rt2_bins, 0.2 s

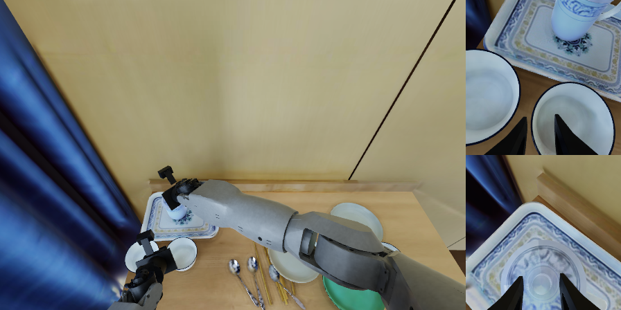R 640 295 146, 43 51 -74, 71 -70 -7, 31. L 441 297 110, 68 12 -72, 34 -93 17, 25. Base. Camera 157 60 878, 69 1 -73, 0 -100 -1

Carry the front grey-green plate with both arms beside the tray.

0 128 128 128 128 128 128 158 128 128 128 128 128 128 180 128 128 128
